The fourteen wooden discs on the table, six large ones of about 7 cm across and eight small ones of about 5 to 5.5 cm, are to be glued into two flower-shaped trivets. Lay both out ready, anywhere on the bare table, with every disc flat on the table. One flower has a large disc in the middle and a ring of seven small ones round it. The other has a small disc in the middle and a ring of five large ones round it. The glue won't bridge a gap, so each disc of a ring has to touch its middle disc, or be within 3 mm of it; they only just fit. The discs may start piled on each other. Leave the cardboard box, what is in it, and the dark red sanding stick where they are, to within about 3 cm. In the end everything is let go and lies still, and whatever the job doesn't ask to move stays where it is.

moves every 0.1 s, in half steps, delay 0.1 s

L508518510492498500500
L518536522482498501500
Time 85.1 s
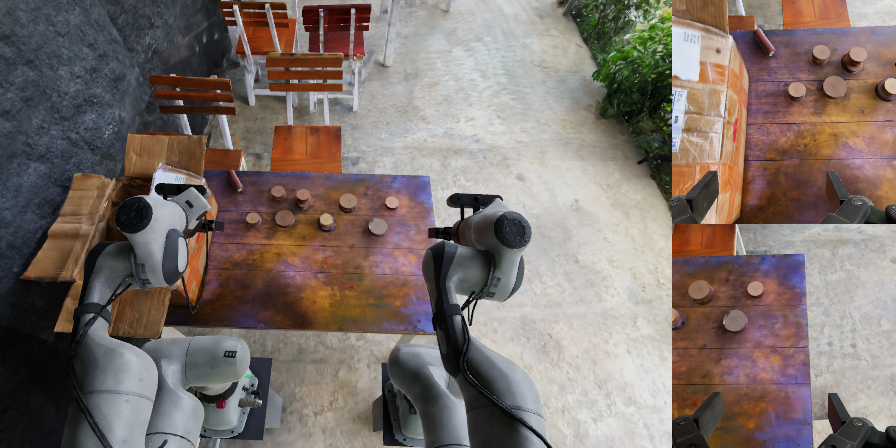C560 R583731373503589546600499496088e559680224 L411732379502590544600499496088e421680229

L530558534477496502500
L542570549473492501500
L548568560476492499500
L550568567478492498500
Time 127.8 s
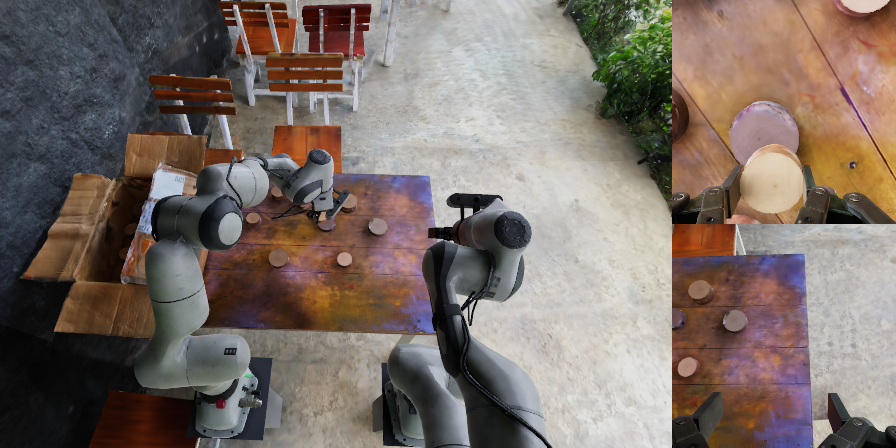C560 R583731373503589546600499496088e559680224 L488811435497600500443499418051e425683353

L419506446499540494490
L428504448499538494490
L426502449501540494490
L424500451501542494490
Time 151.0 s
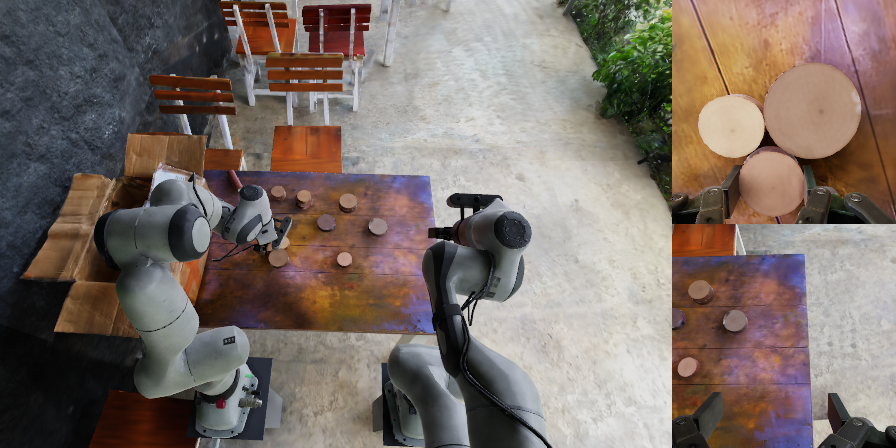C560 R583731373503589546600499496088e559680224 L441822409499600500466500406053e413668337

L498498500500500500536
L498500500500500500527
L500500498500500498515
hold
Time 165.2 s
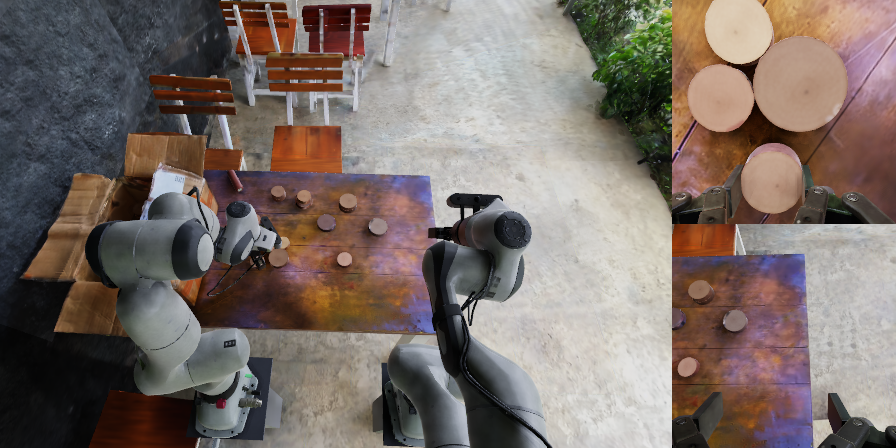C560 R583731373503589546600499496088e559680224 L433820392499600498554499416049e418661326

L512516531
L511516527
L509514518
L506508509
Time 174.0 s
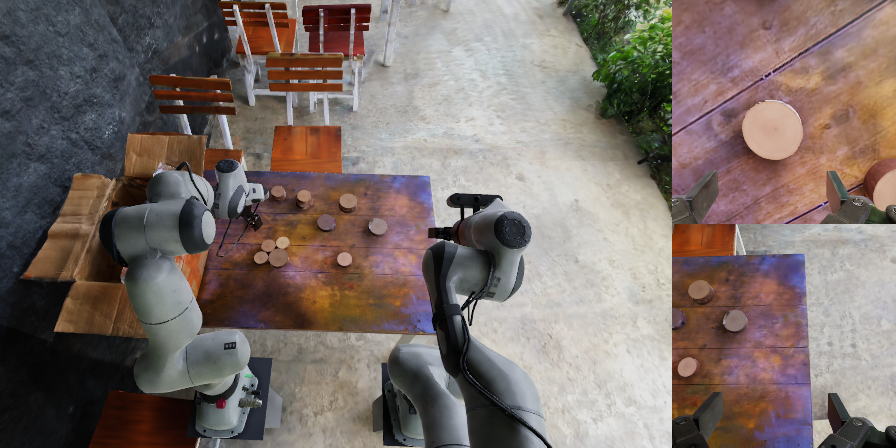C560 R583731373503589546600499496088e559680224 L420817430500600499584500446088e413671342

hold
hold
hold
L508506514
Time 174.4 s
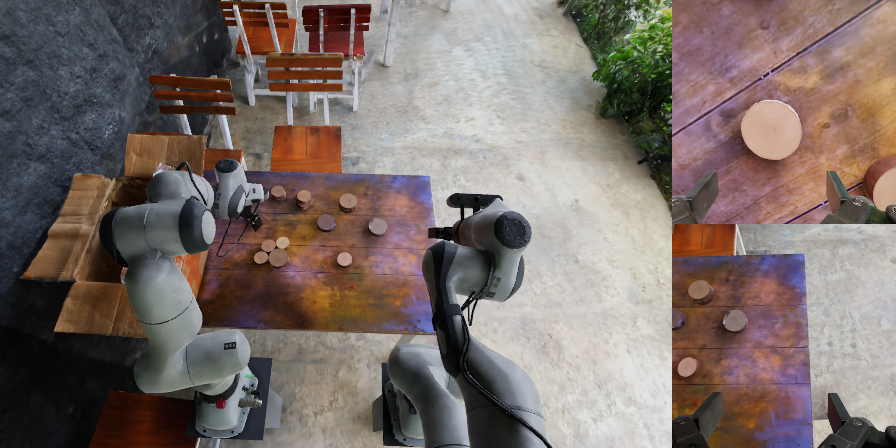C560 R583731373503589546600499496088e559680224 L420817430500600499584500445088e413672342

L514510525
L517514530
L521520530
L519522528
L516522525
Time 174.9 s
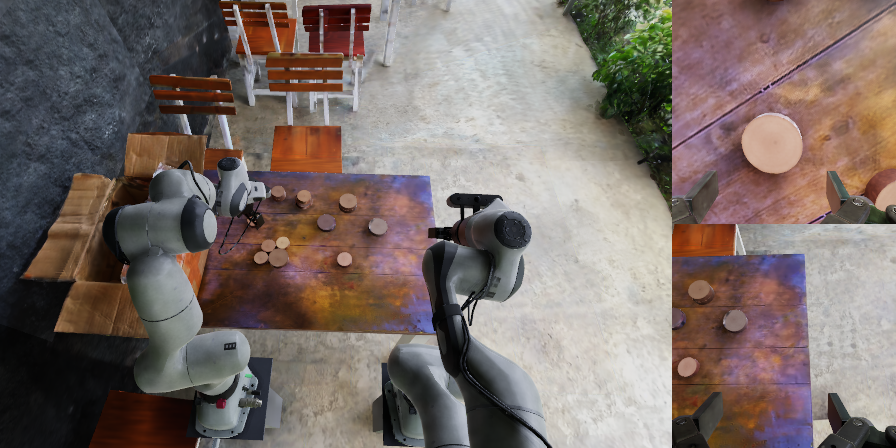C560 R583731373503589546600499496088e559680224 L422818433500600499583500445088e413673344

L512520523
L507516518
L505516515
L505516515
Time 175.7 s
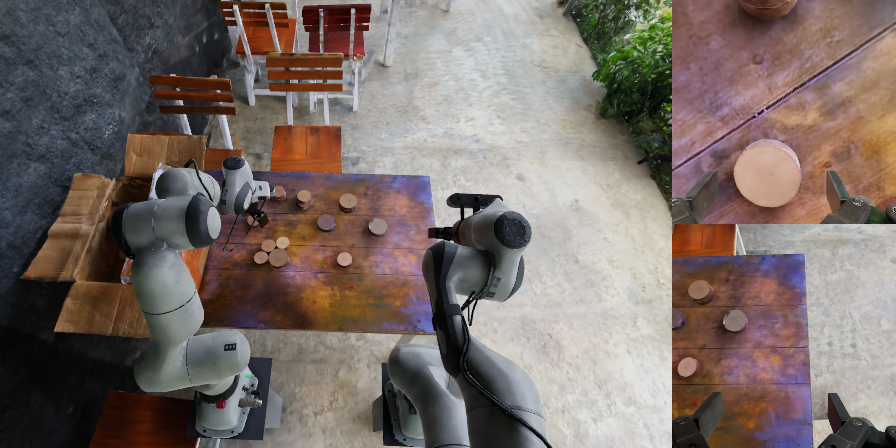C560 R583731373503589546600499496088e559680224 L425822436501600499583498444088e414677348

L497504507501496504500
L497502506501496504500
L497502506
L497502504
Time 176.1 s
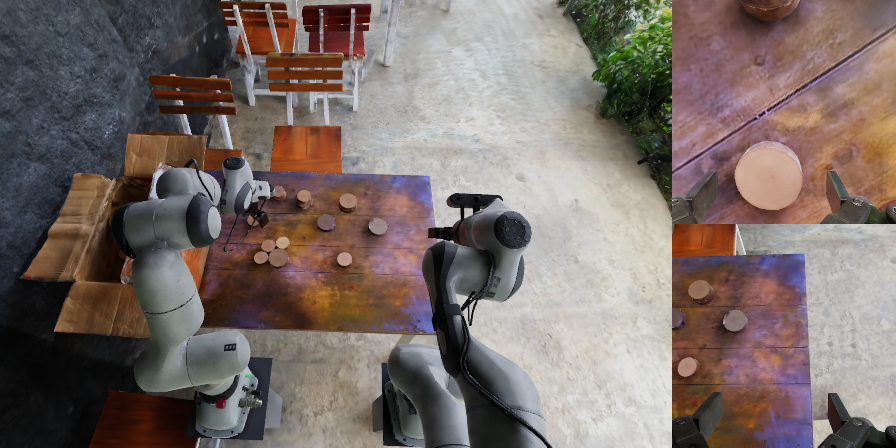C560 R583731373503589546600499496088e559680224 L425823436501600499583498444088e414678349

L497504504
L497502504
L498502502
hold
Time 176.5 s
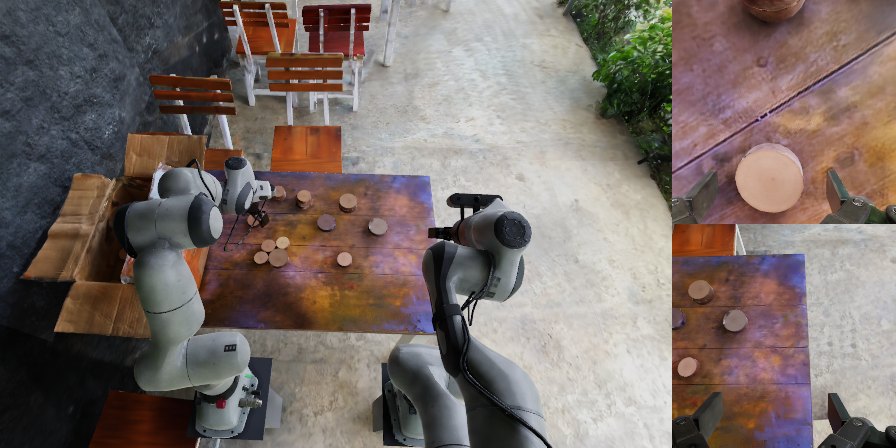C560 R583731373503589546600499496088e559680224 L425823437500600499584500445088e414678349

hold
hold
hold
hold
L500500500500500498460
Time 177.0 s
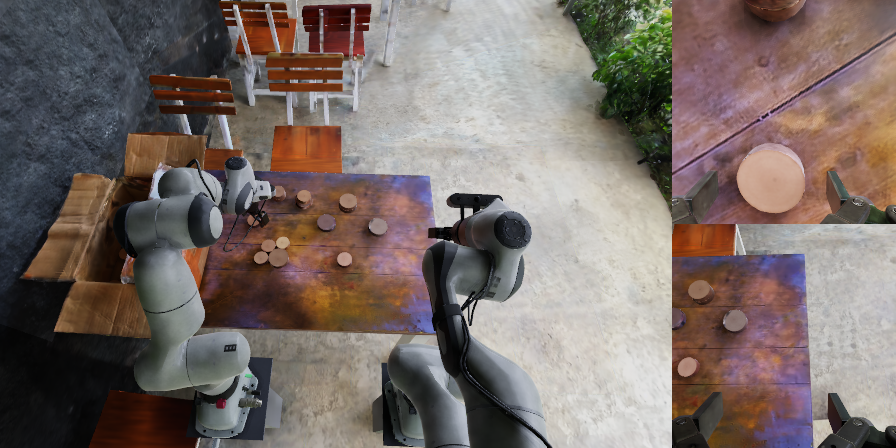C560 R583731373503589546600499496088e559680224 L424823437499600499584500445088e414678349

L500500500500500498460
L500500500500500498460
L500500500500500498460
L500500500500500498460
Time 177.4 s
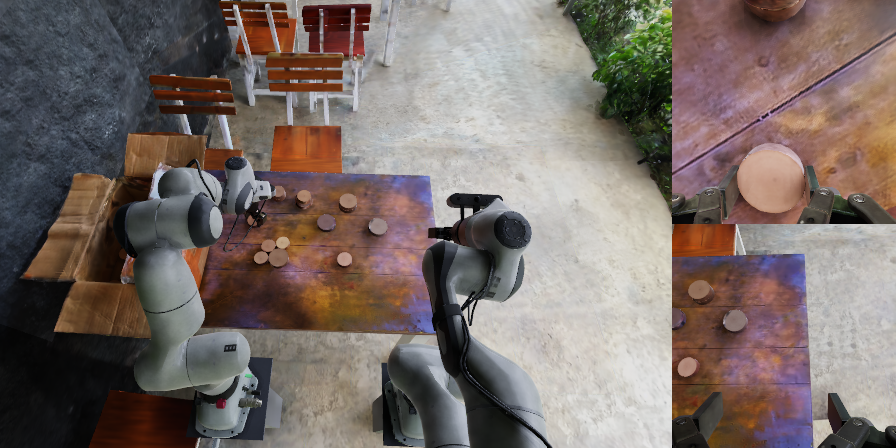C560 R583731373503589546600499496088e559680224 L424823437499600499584500445054e414678349

L500500500500500498460
L500500500500500498460
L500500500500500498460
hold
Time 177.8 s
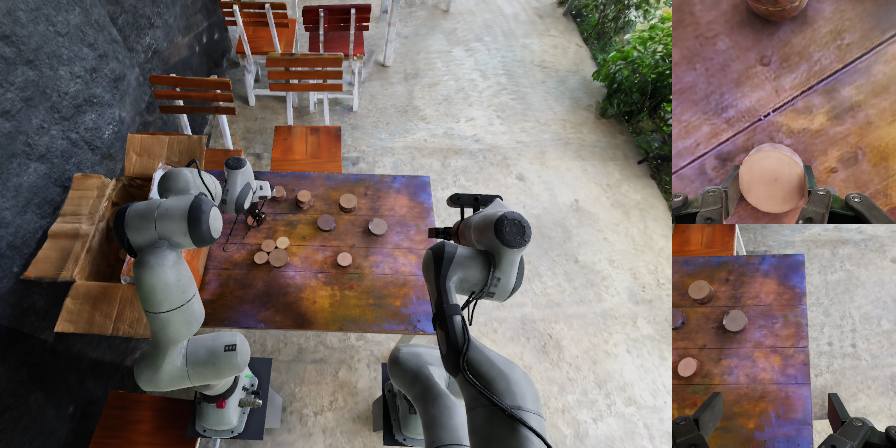C560 R583731373503589546600499496088e559680224 L424823437499600499584500445053e414678349

L504500499
L506500499
L506500499
L504488499
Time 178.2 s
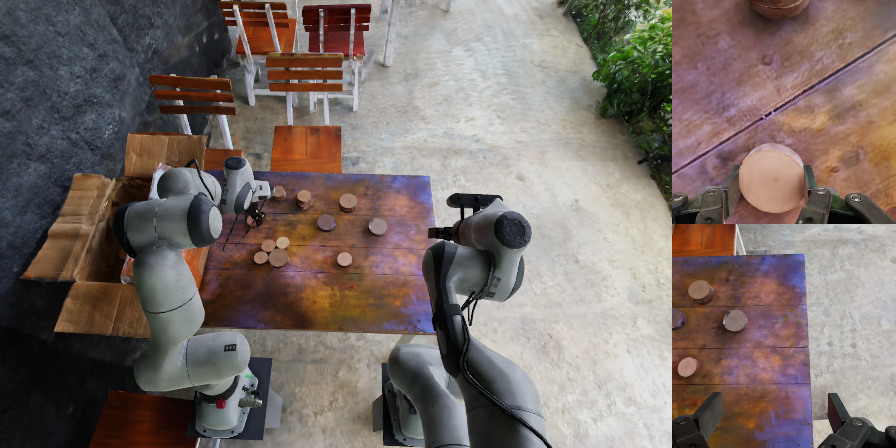C560 R583731373503589546600499496088e559680224 L424823437500600499584500446053e414678349

L502476498
L505458487500496500490
L507442475500494500490
L513438443500488500490
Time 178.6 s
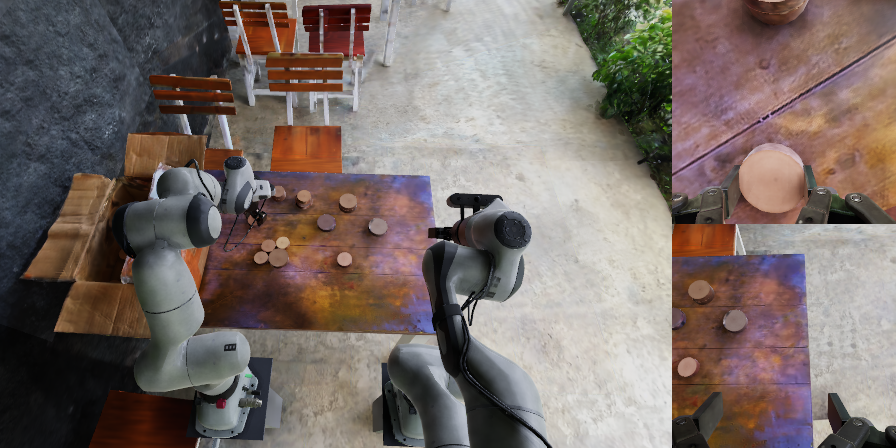C560 R583731373503589546600499496088e559680224 L425822438501600500584499446053e414677348

L517442412498484502490
L517452391497480504490
L519462379497478504490
L521468378499476504490
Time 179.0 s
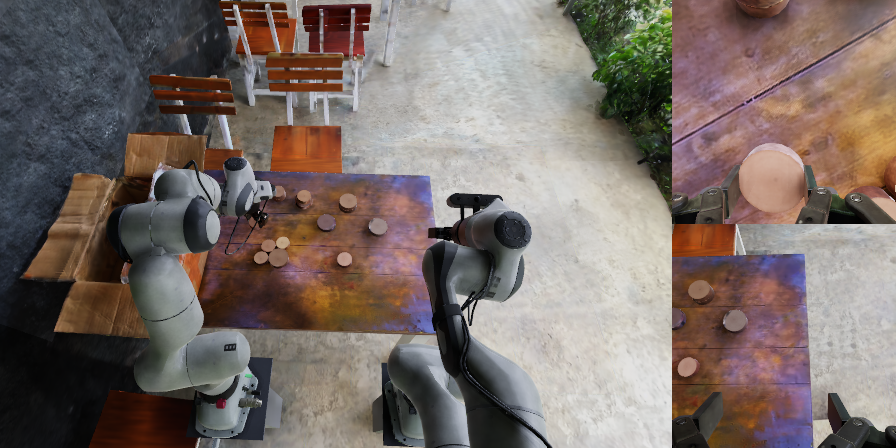C560 R583731373503589546600499496088e559680224 L428817430501600499587498451053e415672343

L523472378502476502490
L518474406502482502490
L518474406504482503490
L518474404504480503490
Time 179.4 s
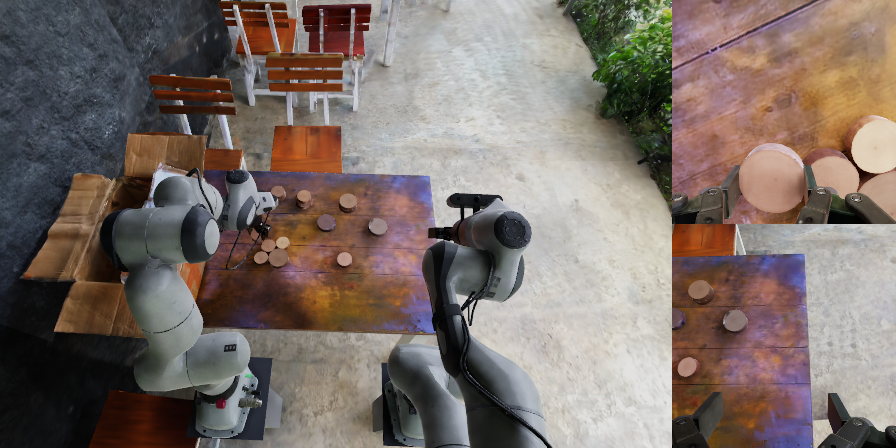C560 R583731373503589546600499496088e559680224 L431817417501600498591498458053e418666336

L522474394504476503490
L517476412504482503490
L518474408503482505490
L518474406503480505490
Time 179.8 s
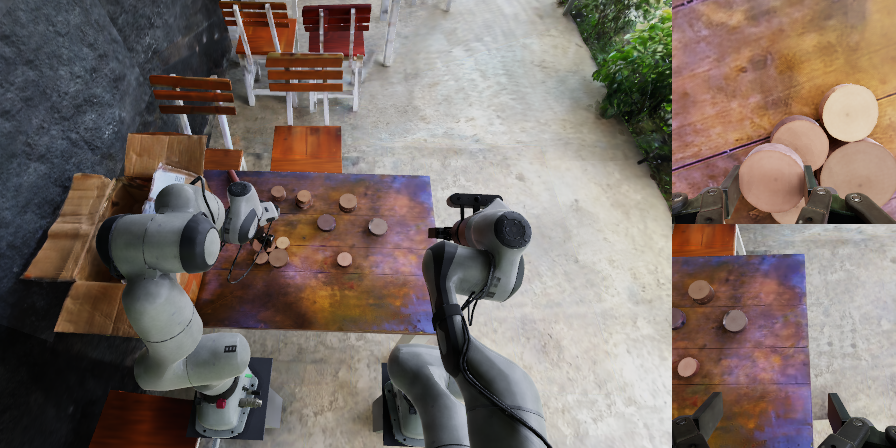C560 R583731373503589546600499496088e559680224 L434816404501600498594498466053e420662329

L522476396504476503490
L518476414504482503490
L517476412504482503490
L515478411504480503490
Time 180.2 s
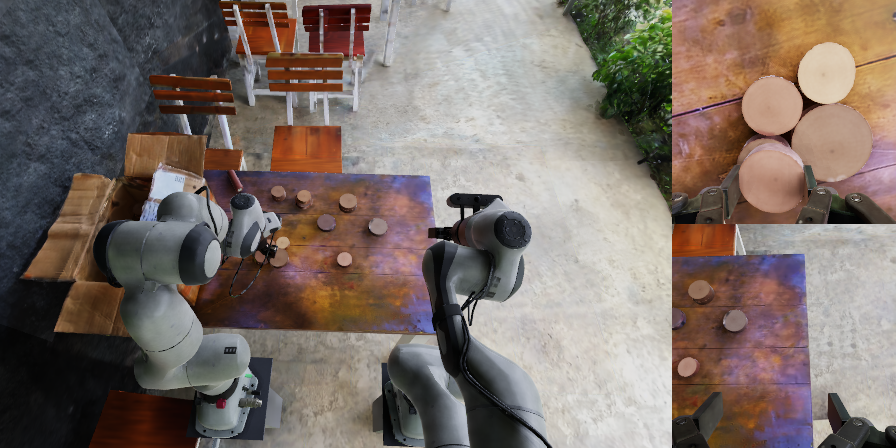C560 R583731373503589546600499496088e559680224 L438816394501600498596498473053e422660323

L515480409504478503490
L511480429506484503490
L507494444506486503490
L504504460506488503490
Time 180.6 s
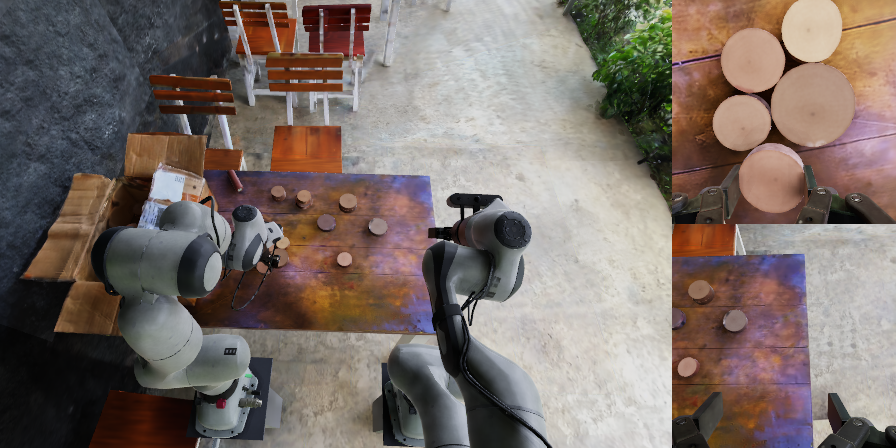C560 R583731373503589546600499496088e559680224 L440817384501600498598498480053e424658318

L504514468504490503490
L503512476504492503490
L502514488504496503490
L503516496
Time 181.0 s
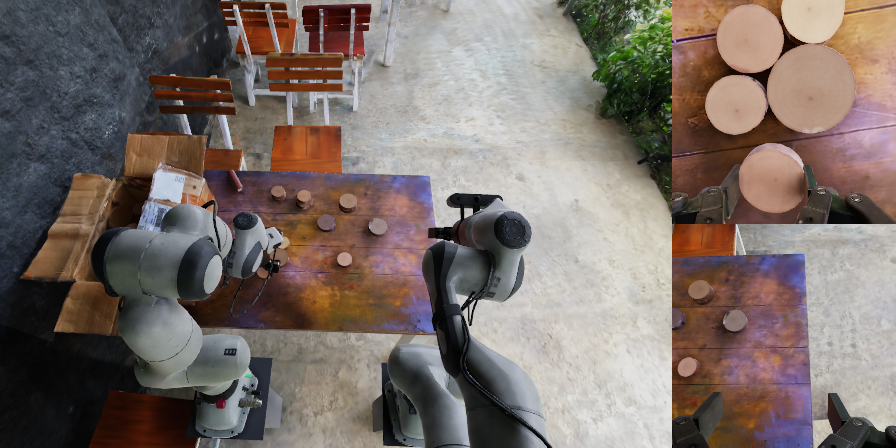C560 R583731373503589546600499496088e559680224 L441818381501600499599499484053e424658318

L502518502
L501520504
L502520509
L503518515
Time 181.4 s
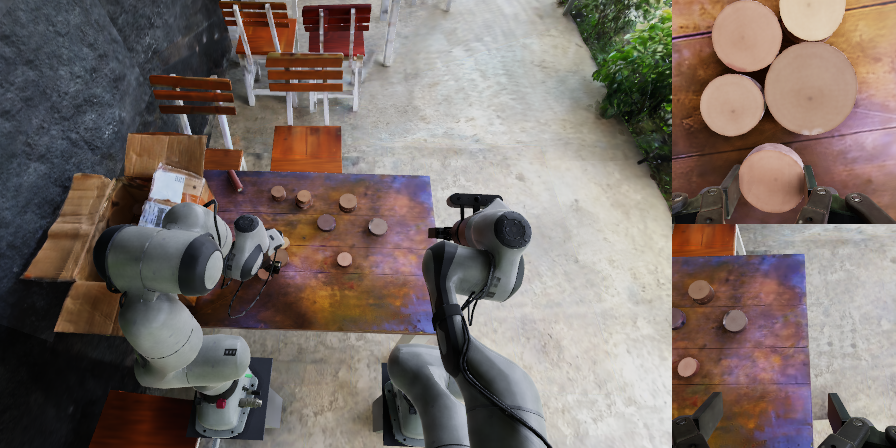C560 R583731373503589546600499496088e559680224 L441820381501600500599499484053e424658320

L503514517
L503510515
L502506511
L501504506
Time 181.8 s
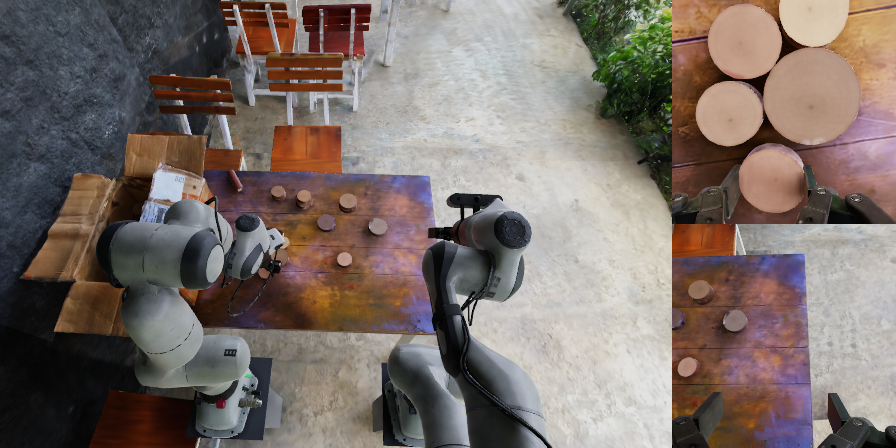C560 R583731373503589546600499496088e559680224 L441822382501600499599499484053e424659323

hold
hold
hold
hold
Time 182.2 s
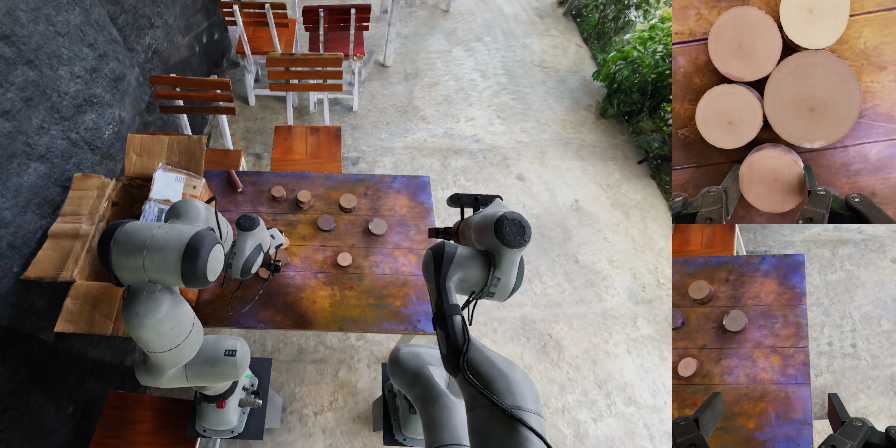C560 R583731373503589546600499496088e559680224 L441822382501600500599499484053e424660323

hold
hold
hold
hold
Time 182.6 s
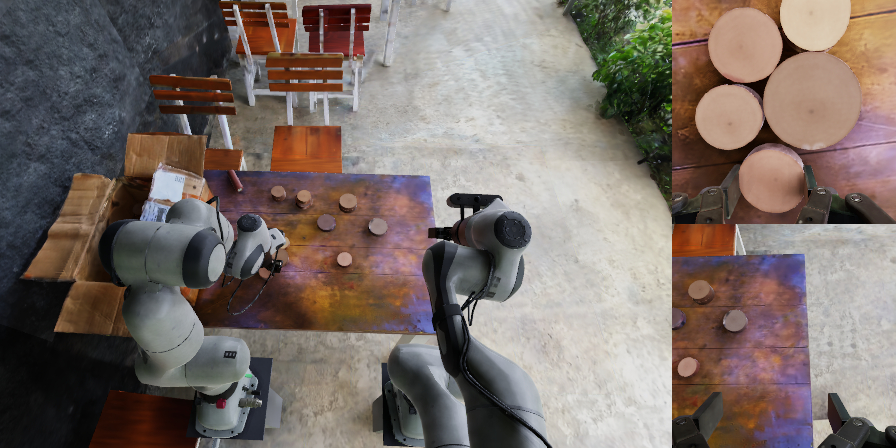C560 R583731373503589546600499496088e559680224 L441822383500600500599500485053e424660323

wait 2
L500498502
L501498506
L500498508
L500500510
L499500506
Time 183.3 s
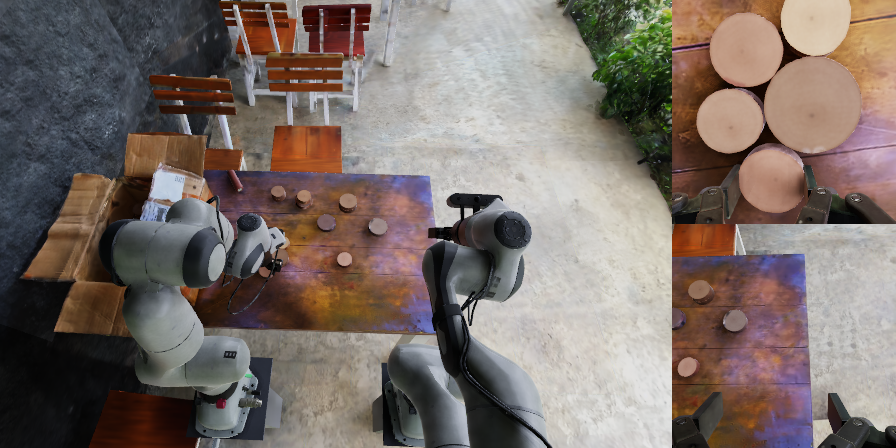C560 R583731373503589546600499496088e559680224 L441822384500600501599500485053e424660324

hold
hold
hold
hold
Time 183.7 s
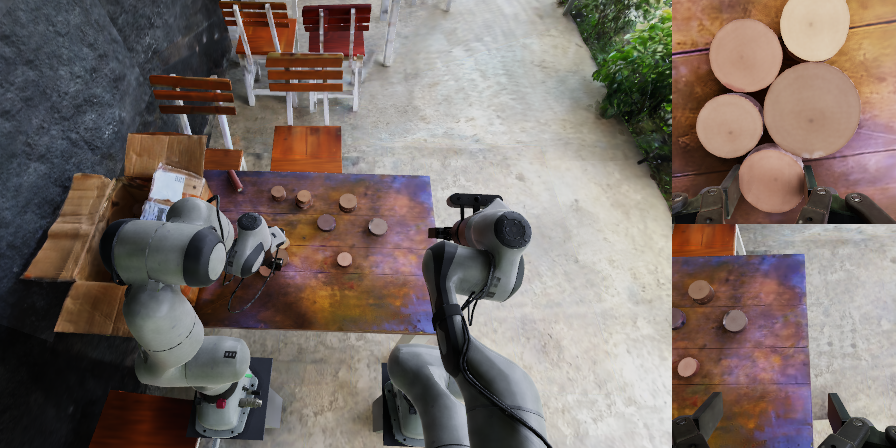C560 R583731373503589546600499496088e559680224 L442822384500600501599500485053e424660324

hold
L498500500498500502536
L498500500498500502536
L498500500498500502536
L498500500498500500526
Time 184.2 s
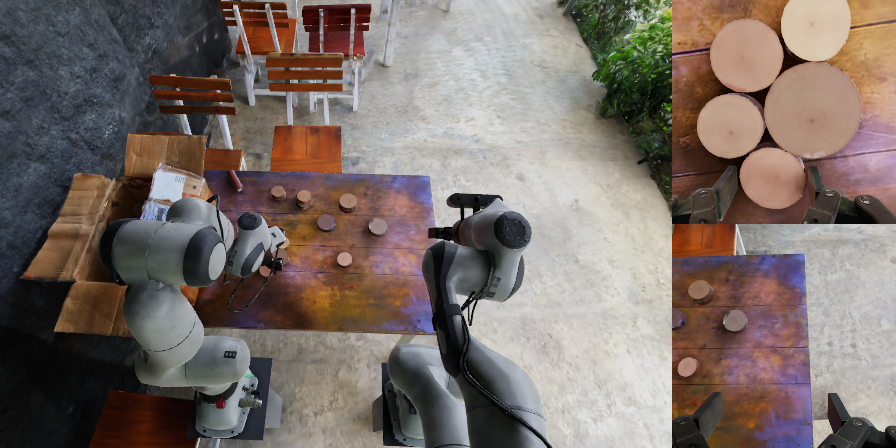C560 R583731373503589546600499496088e559680224 L441822384500600500599500485068e424660324

L498500498498500500515
hold
hold
hold
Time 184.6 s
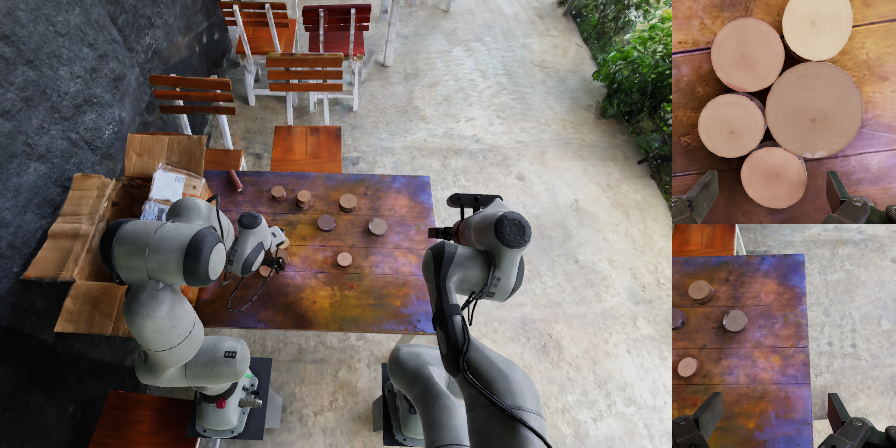C560 R583731373503589546600499496088e559680224 L441822384500600500599500485088e424660324

hold
hold
hold
L504500499
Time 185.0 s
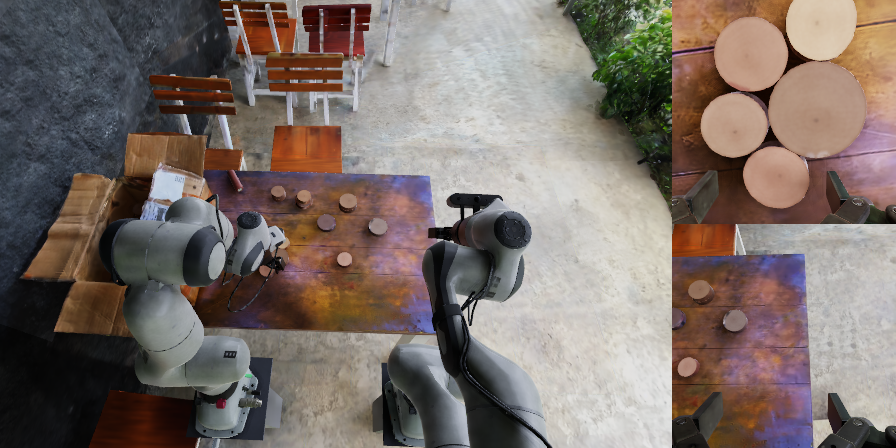C560 R583731373503589546600499496088e559680224 L441822384500600499599500485088e424660324

L504500499
L504488501
L502478500
L502458509500498500500
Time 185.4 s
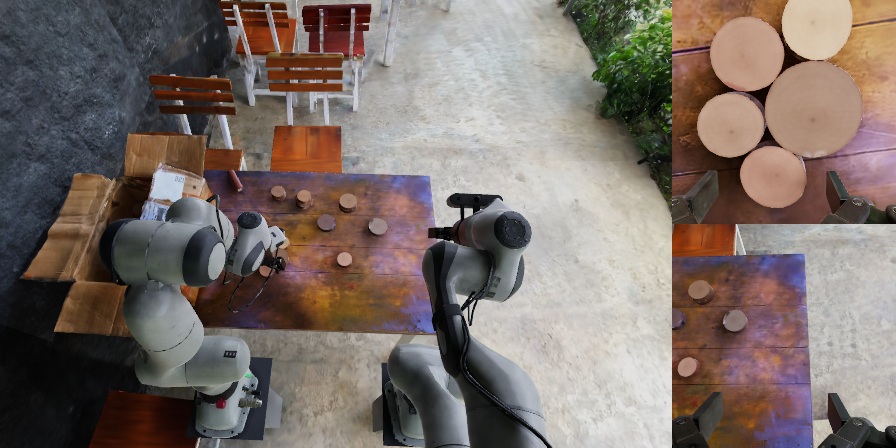C560 R583731373503589546600499496088e559680224 L442822384500600499599499485088e424660324

L503440515502496500500
L513438541504492503500
L523442561506488503500
L526456568504484503500
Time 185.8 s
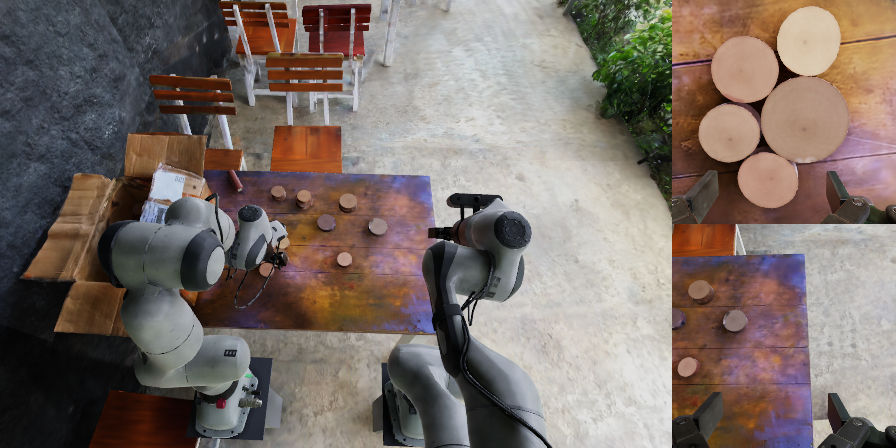C560 R583731373503589546600499496088e559680224 L443818388501600498599498487088e424659322

L534470576504482503500
L540482579502480502500
L547494584500480502500
L537504564500484502500
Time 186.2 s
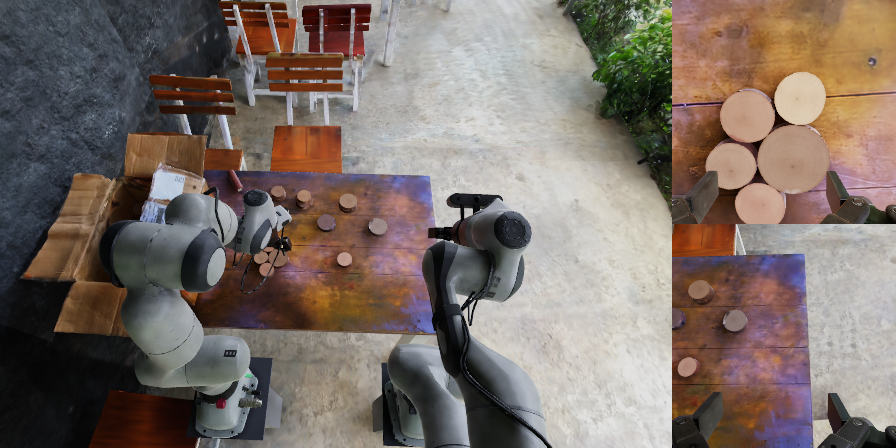C560 R583731373503589546600499496088e559680224 L448812398501600500600499494088e425660323

L534508569499486504500
L533510575499484504500
L535506586501482506500
L523504570501486506500
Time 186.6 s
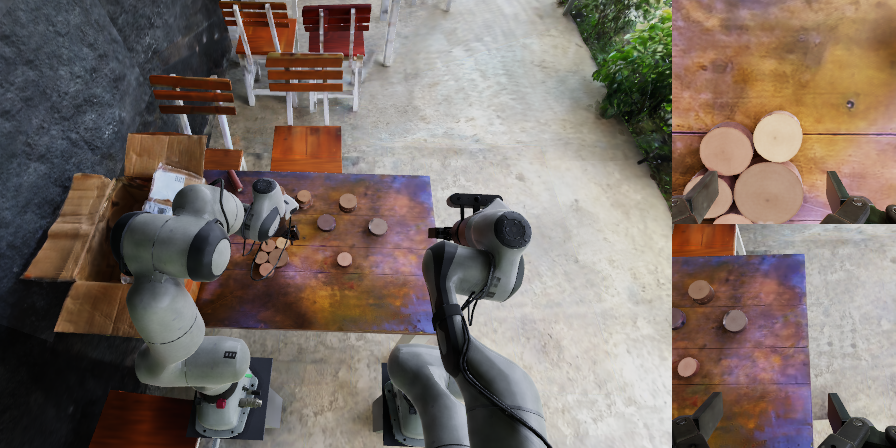C560 R583731373503589546600499496088e559680224 L454812408503600499600497501088e426663329

L525504574501486506500
L526504578501484506500
L530502589501482506500
L521502571503486507500
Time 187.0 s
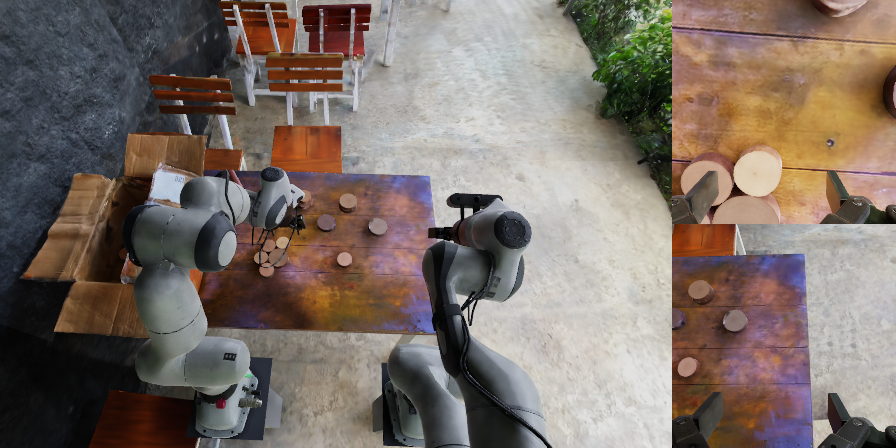C560 R583731373503589546600499496088e559680224 L459812418503600499600497507088e427667336

L524504576502486509500
L526506580502484509500
L530504591502482509500
L520504575502486509500
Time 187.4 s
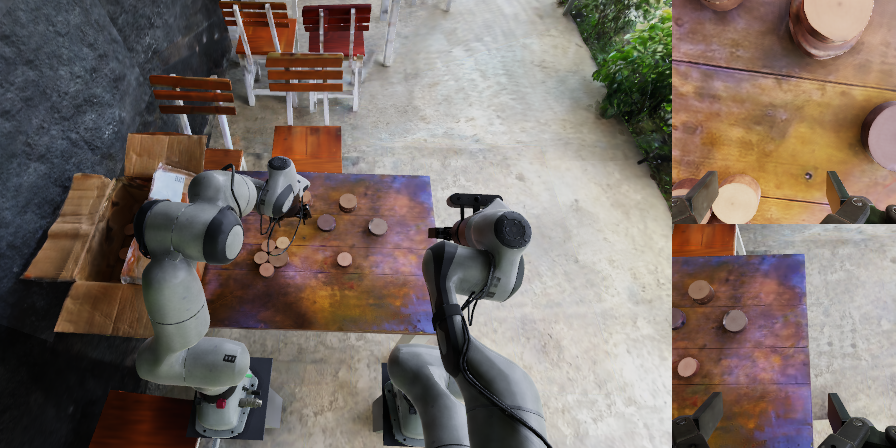C560 R583731373503589546600499496088e559680224 L464811427504600498599497513088e429671342

L524504580502486509500
L522506579502484509500
L523504582502484509500
L520504577502486509500
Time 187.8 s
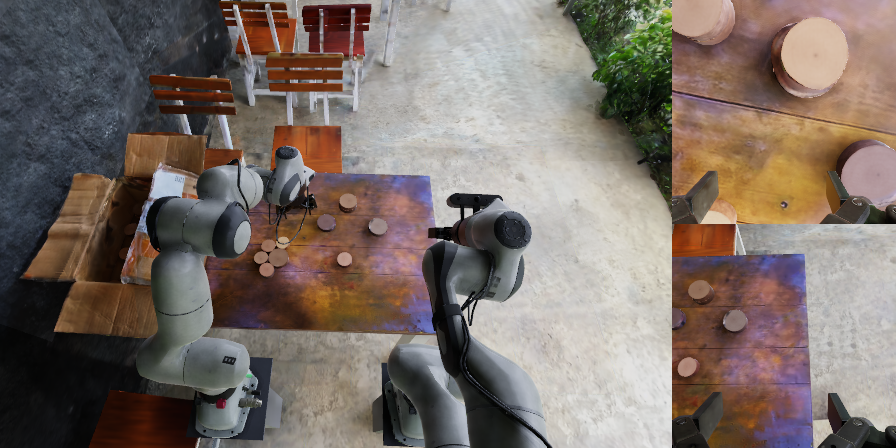C560 R583731373503589546600499496088e559680224 L470811438504600498598497520088e431677348

L518506568502488509500
L513506559502488509500
L509504551504488509500
L506502542504490509500
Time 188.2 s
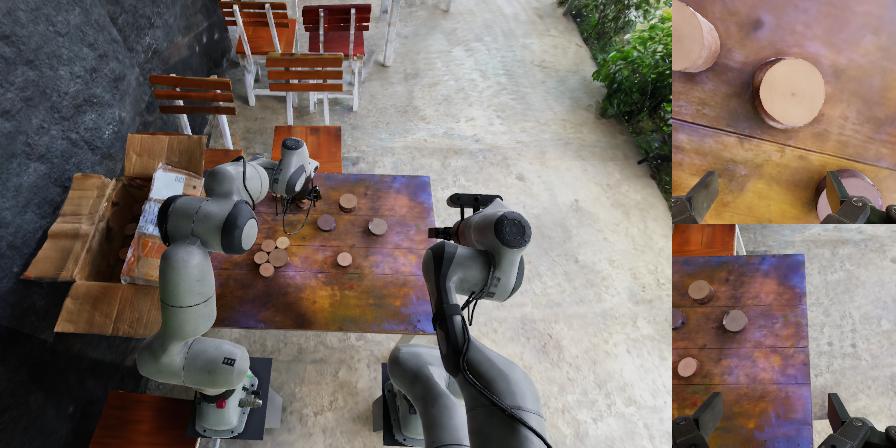C560 R583731373503589546600499496088e559680224 L473812446504600498597497524088e433683352

L503500535504492509500
L502500533502492509500
L500500531502492509500
L500500533502492509500
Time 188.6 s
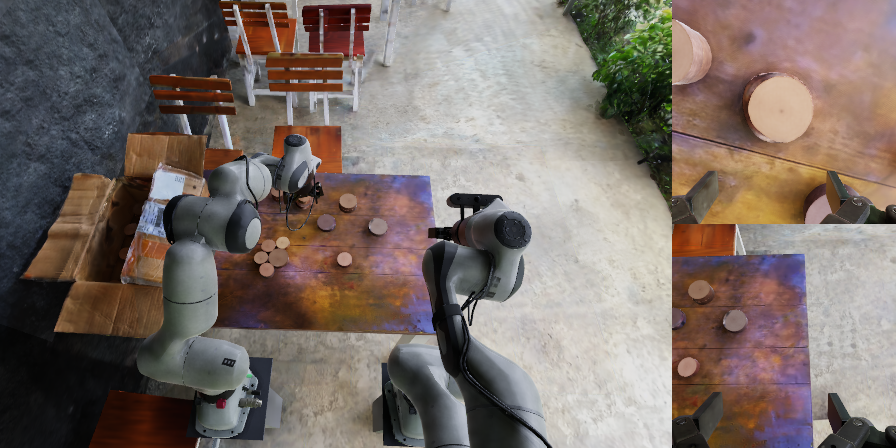C560 R583731373503589546600499496088e559680224 L474812449504600498596497526088e434685354

L501500529504492509500
L499500524504494509500
L497500518504494509500
L493500513504496509500
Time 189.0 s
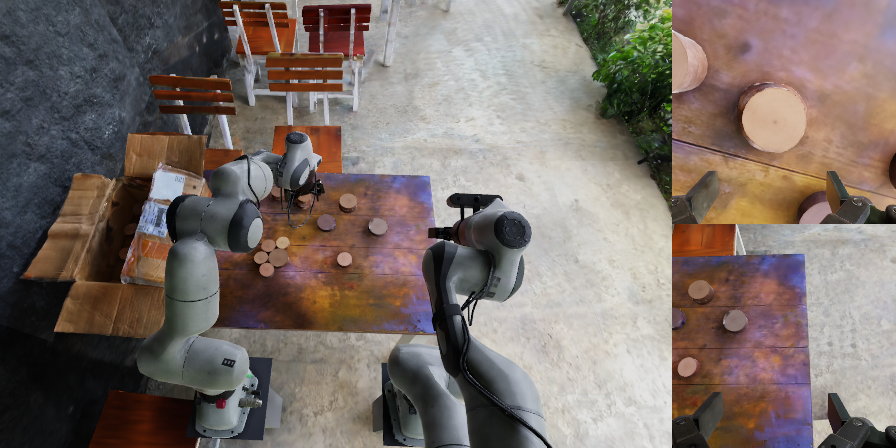C560 R583731373503589546600499496088e559680224 L475812451504600498596497527088e435687355

L492500511502496509500
L492500511502496509500
L494498511502496509500
L497500507503498507500
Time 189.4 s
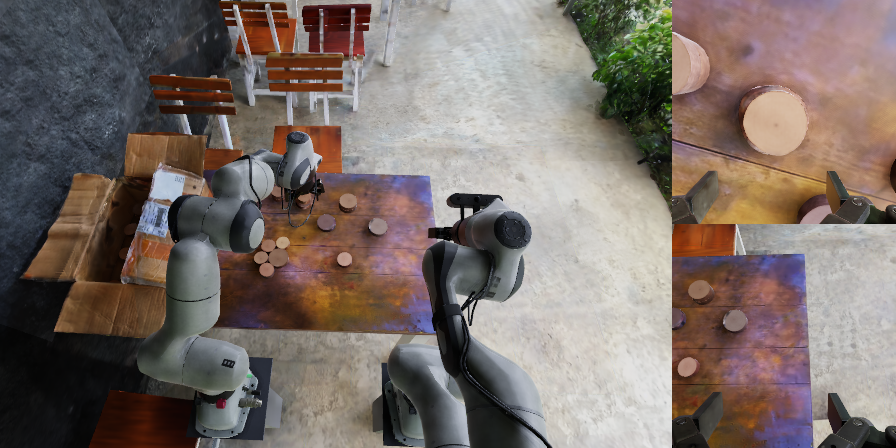C560 R583731373503589546600499496088e559680224 L475812452502600499596499529088e436687355

L497500504
hold
L496502501
hold
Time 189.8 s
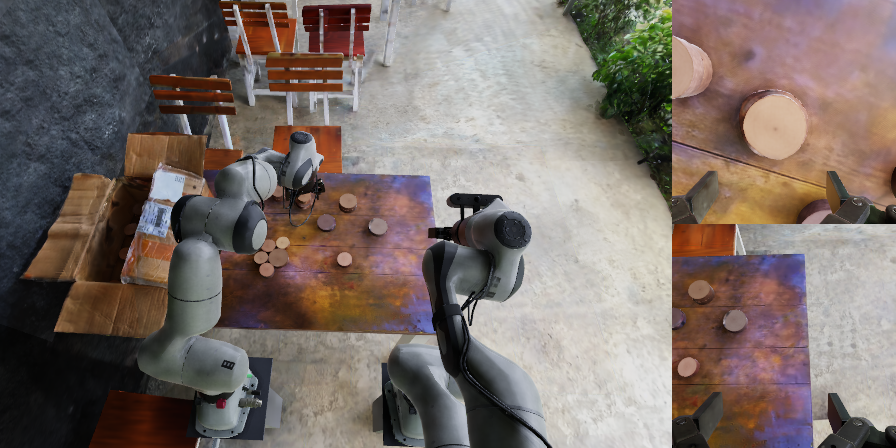C560 R583731373503589546600499496088e559680224 L475812453500600500596500529088e437688355

hold
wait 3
L499504516
L497510528
L496512534
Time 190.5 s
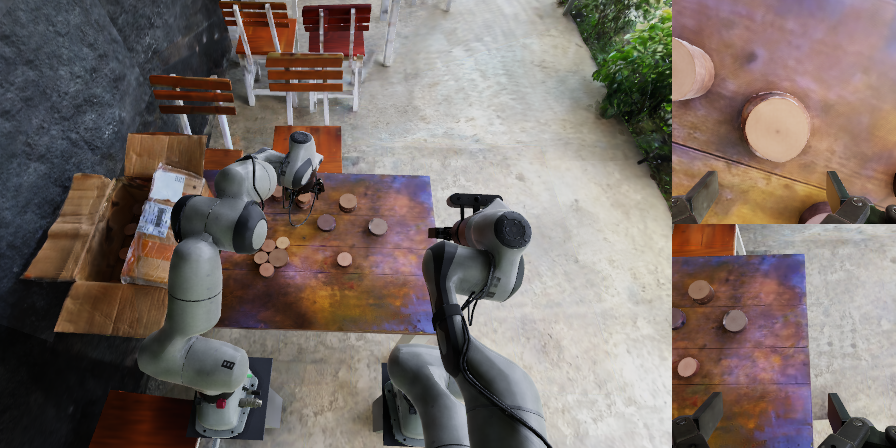C560 R583731373503589546600499496088e559680224 L475812454500600500596500529088e437688356

L493518535
L494520531
L495520528
L496516524
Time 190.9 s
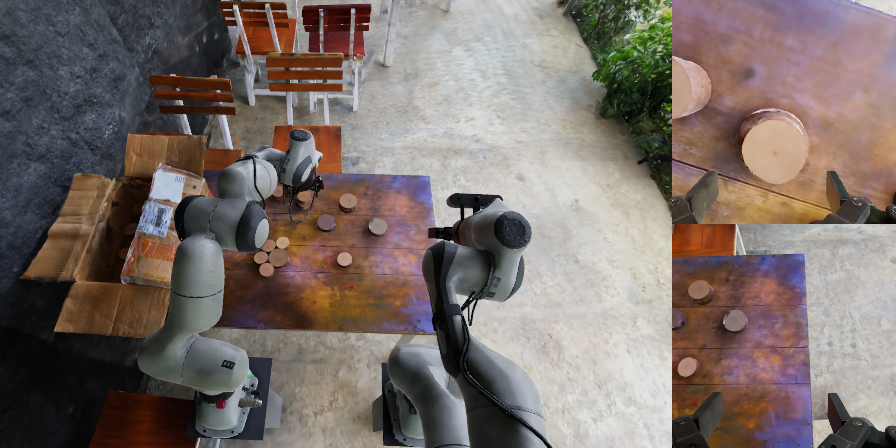C560 R583731373503589546600499496088e559680224 L474814458500600500595500531088e437692358

L497512518
L497510516
L495510515
L495512515
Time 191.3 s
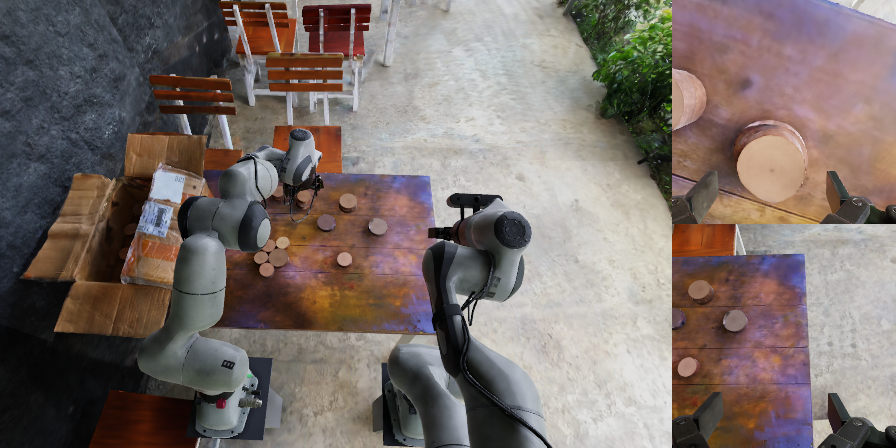C560 R583731373503589546600499496088e559680224 L473817460500600500595500531088e438695360

L496508511
L497506507
L497502504
hold
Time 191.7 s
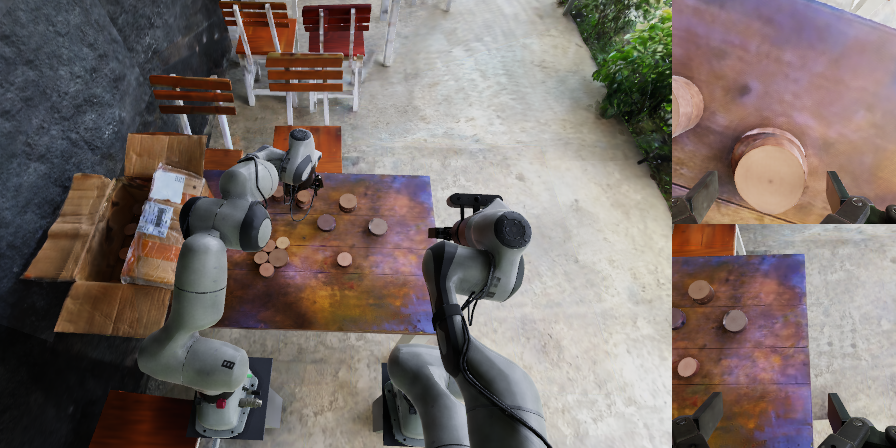C560 R583731373503589546600499496088e559680224 L473818462500600500595500531088e438697361

hold
hold
hold
hold
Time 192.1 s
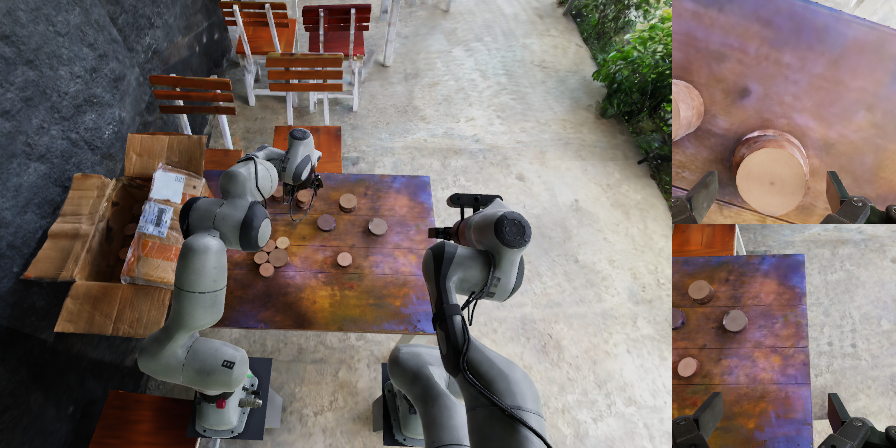C560 R583731373503589546600499496088e559680224 L473818462500600500596501529088e437697361

hold
hold
hold
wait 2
L504500499500498498460
